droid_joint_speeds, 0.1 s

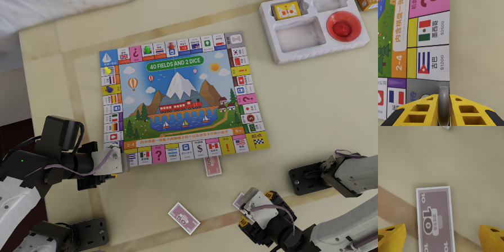R joints 123 86 38 -46 32 93, -39 -135 37, 46 25 -85, 52 -85 3, 66. L joints -29 69 37 -48 27 64, 149 187 81, -5 -47 -88, -100 9 1, 9. Camera 41 -1 813, 22 -3 -98, -24 -97 -3

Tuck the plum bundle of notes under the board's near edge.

[0.03, -0.02, -0.04, 0.04, -0.03, -0.06, 0.28, 0.00, 0.00, 0.00, 0.00, 0.00, 0.00, 0.96]
